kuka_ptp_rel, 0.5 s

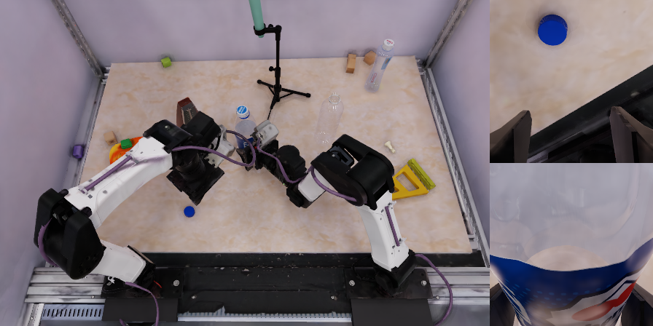R joints 42 125 47 74 2 -1, 390 40 61, 76 65 -8, 65 -76 1, 61. L joints -35 82 68 -68 -1 7, 198 176 141, 12 -6 -99, -67 -74 -3, 49. Camera -168 4 952, 48 4 -87, 1 -100 -4

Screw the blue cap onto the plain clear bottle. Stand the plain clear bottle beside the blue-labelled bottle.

R: PTP_REL {A1 -0.15, A2 -0.35, A3 -0.68, A4 0.37, A5 -0.26, A6 0.13}
R: GRIP(87.6)
L: PTP_REL {A1 3.88, A2 3.54, A3 -8.97, A4 8.03, A5 0.55, A6 -2.31}
L: GRIP(49.2)
